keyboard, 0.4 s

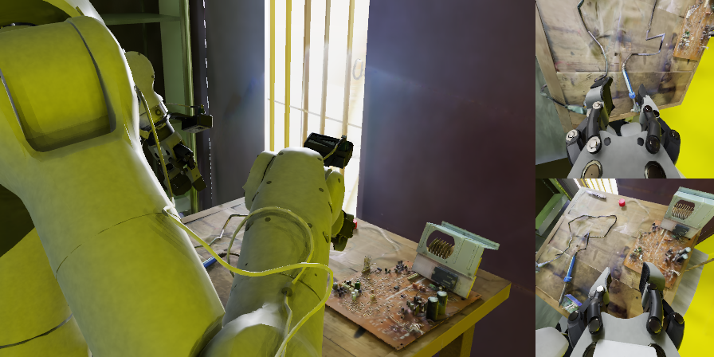R 92 379 758, 24 57 78, 92 12 -37, 50. L -150 398 983, 48 88 0, 67 -36 -65, 40. Camera 553, 0 36 93, 100 0 0

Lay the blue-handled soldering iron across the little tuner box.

esc
